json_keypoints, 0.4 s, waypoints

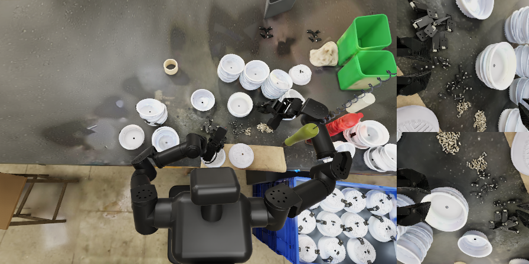R 538 -314 137, 37 41 -83, 45 70 55, 17. L 399 -109 43, 56 -36 -75, -54 -84 0, 17. Camera 58 48 1215, 30 -1 -95, -2 -100 1
{"right": {"points": [493.0, -362.9, 236.8, 529.5, -326.9, 126.8, 546.1, -300.9, 147.0]}, "left": {"points": [332.4, -66.0, 133.3, 389.1, -124.4, 43.2, 409.3, -93.1, 43.3]}}

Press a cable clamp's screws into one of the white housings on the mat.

{"right": {"points": [493.0, -362.9, 236.8, 529.3, -327.2, 126.5, 546.2, -300.7, 147.0]}, "left": {"points": [343.6, -74.2, 109.8, 399.6, -132.4, 19.2, 419.6, -101.3, 19.2]}}
